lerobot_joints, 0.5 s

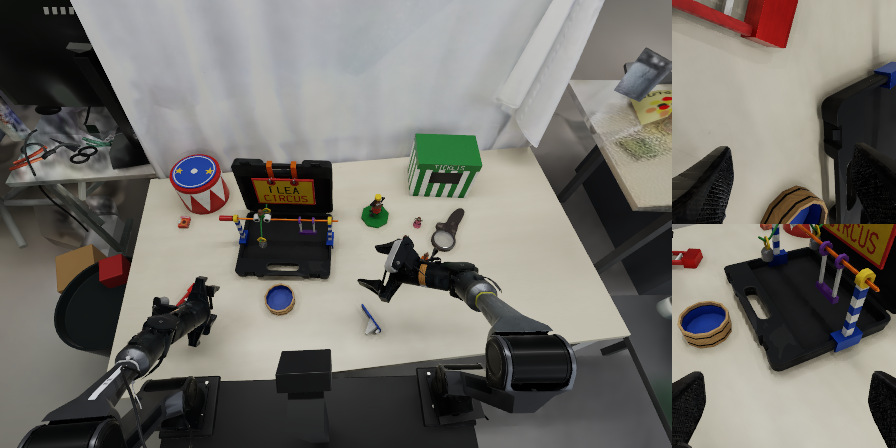R joints -6 79 -28 -93 -50 53, 265 -141 173, 43 75 -50, 87 -50 0, 94. L joints 3 62 -10 -67 12 -11, 219 266 90, 59 -18 -79, 77 -18 61, 69. Camera -112 -33 950, 54 -3 -84, -5 -100 0
{"right_j1.pos": -6.3, "right_j2.pos": 78.6, "right_j3.pos": -27.6, "right_j4.pos": -93.3, "right_j5.pos": -50.3, "right_j6.pos": 52.8, "right_grip.pos": 95, "left_j1.pos": 3.2, "left_j2.pos": 62.2, "left_j3.pos": -9.8, "left_j4.pos": -67.0, "left_j5.pos": 12.3, "left_j6.pos": -11.2, "left_grip.pos": 70}

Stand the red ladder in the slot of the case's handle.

{"right_j1.pos": -6.3, "right_j2.pos": 78.6, "right_j3.pos": -27.6, "right_j4.pos": -93.3, "right_j5.pos": -50.3, "right_j6.pos": 52.8, "right_grip.pos": 96, "left_j1.pos": 20.4, "left_j2.pos": 65.3, "left_j3.pos": -13.8, "left_j4.pos": -59.7, "left_j5.pos": 22.5, "left_j6.pos": -28.8, "left_grip.pos": 69}
